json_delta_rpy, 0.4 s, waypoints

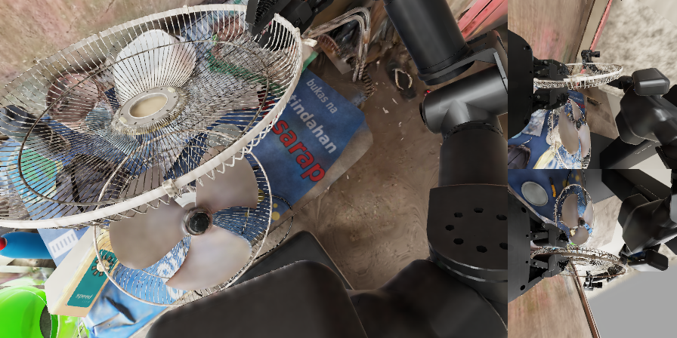R 395 -220 473, -16 93 -33, 43 37 82, 14. L 408 155 499, -25 -90 -35, -38 43 -82, 15. Camera 157 -37 793, 24 -17 -95, -57 -82 1

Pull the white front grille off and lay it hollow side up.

{"right": {"position": {"x": 25.7, "y": 2.5, "z": 3.6}, "rotation": {"roll": -9.0, "pitch": -14.1, "yaw": 5.5}, "grip": 0.00}, "left": {"position": {"x": 11.1, "y": 0.8, "z": -4.7}, "rotation": {"roll": -1.6, "pitch": -14.1, "yaw": 1.4}, "grip": 0.00}}
